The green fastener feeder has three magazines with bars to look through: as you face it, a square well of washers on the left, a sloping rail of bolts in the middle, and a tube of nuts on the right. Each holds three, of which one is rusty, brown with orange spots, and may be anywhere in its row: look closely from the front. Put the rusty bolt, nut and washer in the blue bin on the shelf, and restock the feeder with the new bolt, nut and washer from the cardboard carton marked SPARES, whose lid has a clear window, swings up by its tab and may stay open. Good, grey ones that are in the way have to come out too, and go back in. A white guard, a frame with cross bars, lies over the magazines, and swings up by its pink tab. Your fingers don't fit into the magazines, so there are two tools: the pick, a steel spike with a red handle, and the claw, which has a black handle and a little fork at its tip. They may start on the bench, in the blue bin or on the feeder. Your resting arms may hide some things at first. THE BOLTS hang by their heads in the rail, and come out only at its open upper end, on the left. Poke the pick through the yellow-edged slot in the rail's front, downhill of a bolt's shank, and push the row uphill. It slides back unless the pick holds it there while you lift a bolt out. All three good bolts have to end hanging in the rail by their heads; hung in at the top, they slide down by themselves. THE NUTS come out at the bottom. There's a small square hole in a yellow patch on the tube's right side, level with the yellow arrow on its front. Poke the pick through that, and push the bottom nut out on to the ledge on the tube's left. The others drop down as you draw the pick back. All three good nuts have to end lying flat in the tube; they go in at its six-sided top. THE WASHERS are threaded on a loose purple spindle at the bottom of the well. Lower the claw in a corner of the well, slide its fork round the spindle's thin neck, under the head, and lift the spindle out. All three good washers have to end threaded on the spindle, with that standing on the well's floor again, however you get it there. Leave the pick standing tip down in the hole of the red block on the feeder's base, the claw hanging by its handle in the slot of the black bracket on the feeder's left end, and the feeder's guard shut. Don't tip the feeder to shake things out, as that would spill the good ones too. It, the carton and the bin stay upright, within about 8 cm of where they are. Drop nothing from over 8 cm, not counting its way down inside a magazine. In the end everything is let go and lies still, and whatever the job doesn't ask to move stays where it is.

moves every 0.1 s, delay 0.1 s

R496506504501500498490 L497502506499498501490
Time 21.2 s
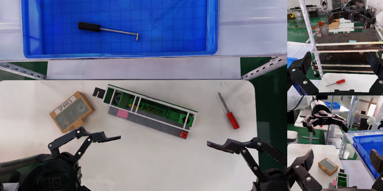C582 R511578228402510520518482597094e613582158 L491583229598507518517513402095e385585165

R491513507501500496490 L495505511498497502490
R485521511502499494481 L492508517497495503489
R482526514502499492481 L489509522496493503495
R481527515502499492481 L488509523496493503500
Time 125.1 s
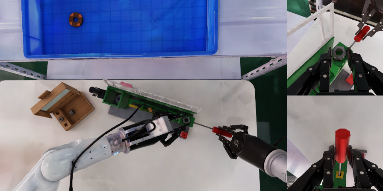C582 R553697237468590529469518407022e610572172 L522678246581553527537492407026e413602179

R477499507 L500501501
R476499507 L499500500
R477499506 L498500499
R483499504 L498500500
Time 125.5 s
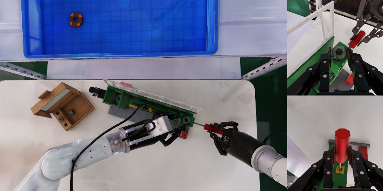C582 R545697239468590529469519407021e606573177 L522678246581552527537492407026e413603179

R488499503 L498500502
R494500502 L499500501
R497500501 L500500500500500502490
R510499498 L500501500501500504490
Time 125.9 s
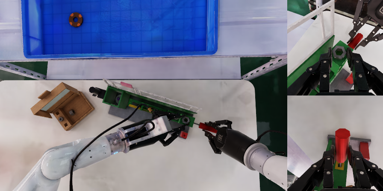C582 R541697240468590529470519407021e605573178 L522679246580553527537491408026e413602180

R519499495 L500501501503500505490
R522500495 L500501501502500504490
R511500497 L499501501502501503490
R508499498
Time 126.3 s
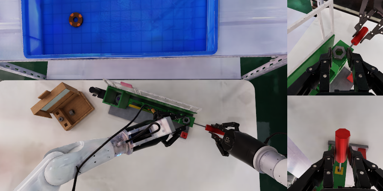C582 R548697238468591528471519406021e607573175 L522679246578556528537495407026e412601180

R508499498
R510500498
R508500499
R507499499
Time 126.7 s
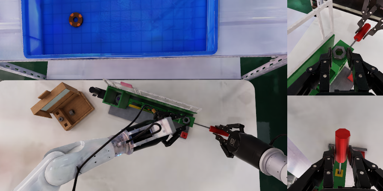C582 R551697237468590528470519406021e609572173 L522679246577557528537496407026e412600181

R506499498
R506500498
R506500499
R504500499
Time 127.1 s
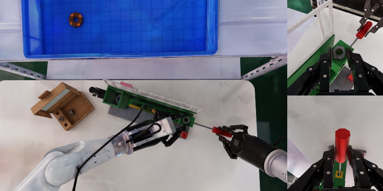C582 R554697236468590529470519406021e610572172 L522679246577557528537496407026e412600181

hold
hold
hold
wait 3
L499501500500499500514
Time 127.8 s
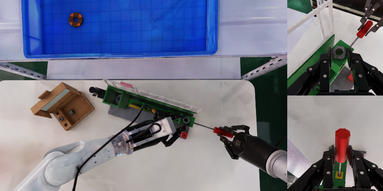C582 R555697236468590529470519407022e610572171 L522679246577557528537496407026e412600181

L499501500500499500513
L499501500500500500510
hold
hold
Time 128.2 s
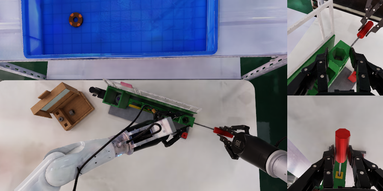C582 R555697236468590529470519407022e610572171 L522679247577557529537496407037e412601180

hold
hold
L498496499
L496492498
L488489497500501501500
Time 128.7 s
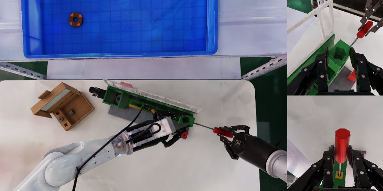C582 R555697236468590529470519407021e610572171 L522679246577557528538495407037e411600180

L481488496500502502500
L473500497501503504500
L472510499501504505500
L478512500500502504500
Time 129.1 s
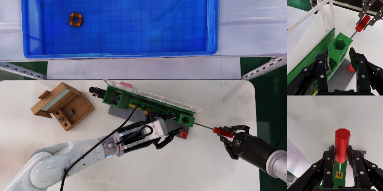C582 R555697236468590529470519407021e610572171 L514678245576560526534498406037e407597180

L488511505500501503500
L493513506501501502500
L496512506501501502500
L498510503
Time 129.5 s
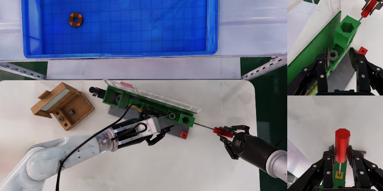C582 R555697236468590529470519407021e610572171 L508683246573563525532500405037e408597181

L499508502500501501500
L500505502
L502503502
L502503504501500500500
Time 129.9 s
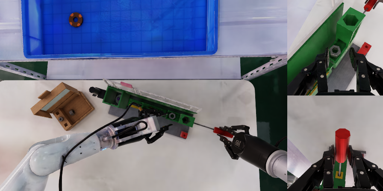C582 R555697236468590529470519407021e610572171 L507687247573564524531501405037e410598182

L503505504
L503506504501500501500
L502504502
L502501500
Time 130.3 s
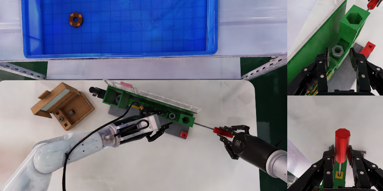C582 R555697236468590529470519407021e610572171 L507689249572565525531502405037e412598183

hold
hold
hold
hold
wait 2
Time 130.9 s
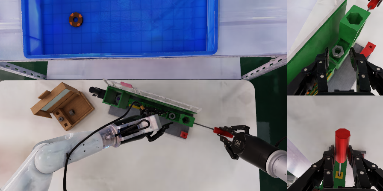C582 R555697236468590529470519407022e610572171 L508689249572565525531503405037e413599183

hold
L503507502500503500500
L507514504500506500500
L509514505499503499500
L510510504
L505505502
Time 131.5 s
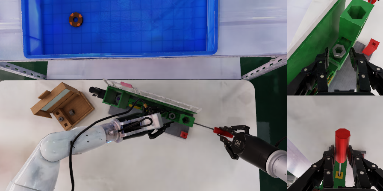C582 R555697236468590529470519407021e610572171 L509695250573565521525503403037e420599187

L502501501
L501498501500501500490
L501498501500501500490
L501498502500500500481
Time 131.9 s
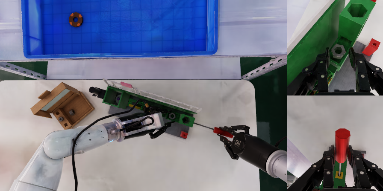C582 R555697236468590529470519407021e610572171 L510696249573565521525503403032e423600188

L501499501500500500481
L500499501500500500483
L500499501500500500490
L500499501500500500490
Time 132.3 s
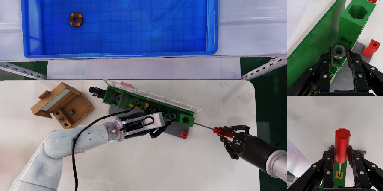C582 R555697236468590529470519407021e610572171 L510696250573565521525502403025e423599188

L500495501500500499490
L499491500
L494480499500499499490
L488472498500499498490
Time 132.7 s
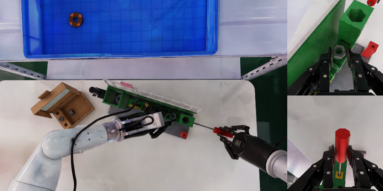C582 R555697236468590529470519407021e610572171 L510693249574564520526501403025e421599187

L486464497500498496490
L489458496498496494490
L505461497499496493490
L518469498499495493490
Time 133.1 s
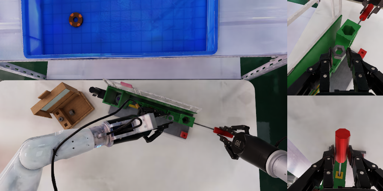C582 R555697236468590529470519407021e610572171 L508678248577560522530497405025e410596184

L524484497499496494490
L519498498500497497490
L515504498499497498490
L515502498
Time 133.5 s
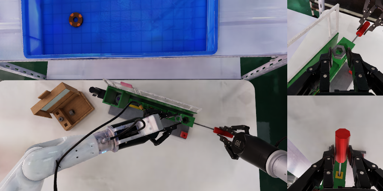C582 R555697236468590529470519407021e610572171 L515673247579555526535493407025e408597181

L511501499499499499490
L507500499
L506501500
L507503500500499499490
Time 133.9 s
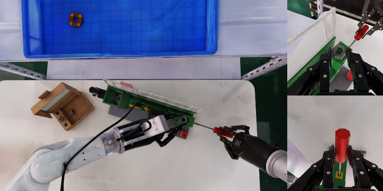C582 R555697236468590529470519407021e610572171 L519674247580554526536492407025e409598181

L507504500
L506505499
L505503501
L502502501
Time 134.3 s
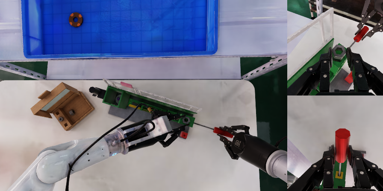C582 R555697236468590529470519407021e610572171 L521675246580554527537491408025e411600180

hold
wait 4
R498500501 L501503500500498500490
R496500501 L501506499500496499490
R491500503 L501506496
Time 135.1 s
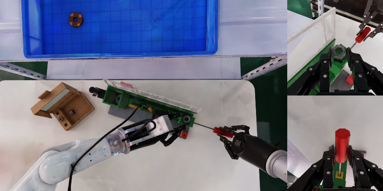C582 R554697236468590529469519407021e610572171 L522676247579553529539492408025e411601180

R486500504 L498506497
R480499506 L498502501
R478499507 L499502502
R477499507 L500501499
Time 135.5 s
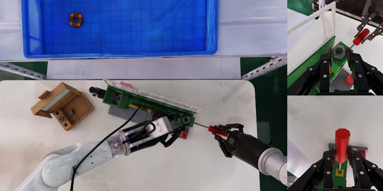C582 R549697238468590529469518407021e608572174 L522678247579553530540491409025e411602178

R479500506 L498501498
R484500504 L497501500
R489499503 L498500502
R496500502 L499500501500500501490
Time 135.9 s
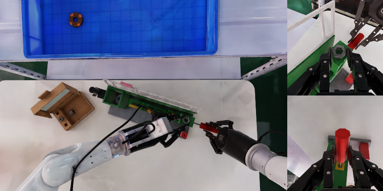C582 R542697240468590529469519407021e604573178 L521678246579553530540491409025e411602178

R498500501 L500500499500500502490
R511500498 L500501499501500504490
R519500495 L500501501502500505490
R523500494 L500501501503501505490
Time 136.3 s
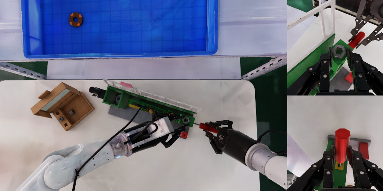C582 R545697239468590529471519406021e605573177 L522679246577557531541493409025e410601179

R513500496 L499500501502501503490
R509500498
R509500498
R512500498
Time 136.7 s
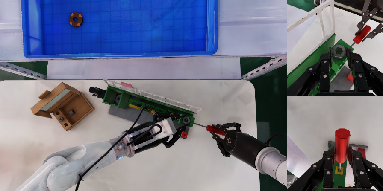C582 R549697238468590529470519406021e608572174 L522679246576558531541495409025e410599180

R510500498
R508500498
R508501498
R508500498
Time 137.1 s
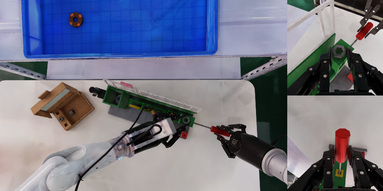C582 R552697237468590529470519406022e610572172 L521679246575558531541496409025e410599180

R507500498
R504500498
R502501498
hold
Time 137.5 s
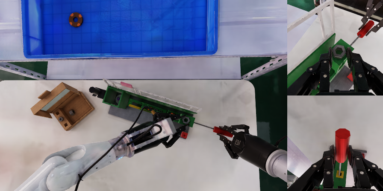C582 R554696237468590529470519407022e610572171 L521679246575558531541496409025e410599180

hold
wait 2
L500500500500500500514
L500500500500500500514
L500500500500500500511
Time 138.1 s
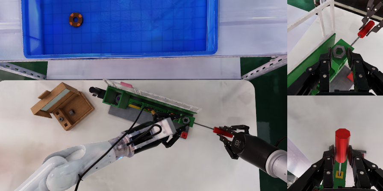C582 R554697236468590529470519407022e610572171 L521679246575558531541496409030e410599180

hold
hold
hold
hold
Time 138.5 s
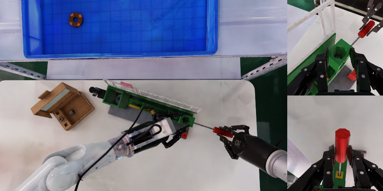C582 R554697236468590529470519407022e610572171 L521679246575558531541496409037e409599180

L499496499
L497491498
L489490496500502502500
L482491494500503504500
L474504495499505507500
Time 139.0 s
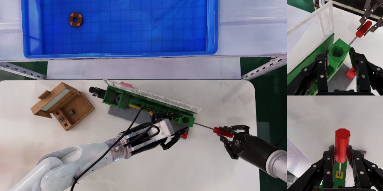C582 R554697236468590529470519407022e610572171 L519676245575559530540495408037e407597181

L473514496499506509500
L479515499499504507500
L488513504500503505500
L493514506500502505500
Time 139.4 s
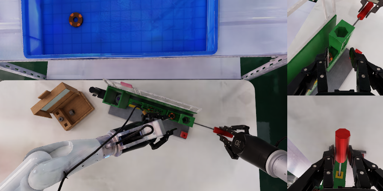C582 R554697236468590529470519407022e610572171 L510681244570567524534499406037e406593183

L497513506500502504500
L498510505500502503500
L498509504499501502500
L500505502
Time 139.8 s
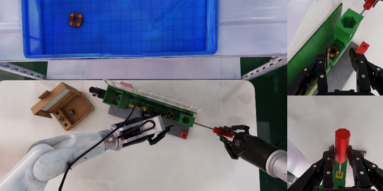C582 R554697236468590529470519407022e610572171 L507686247567571523531501405037e409593186

L502504502500501501500
L502504504501501502500
L502505505
L502506505500501502500
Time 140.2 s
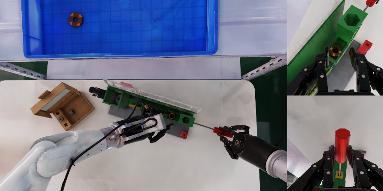C582 R554697236468590529470519407022e610572171 L507688248566572523531502405037e411593187

L502504503
L503501501
hold
hold
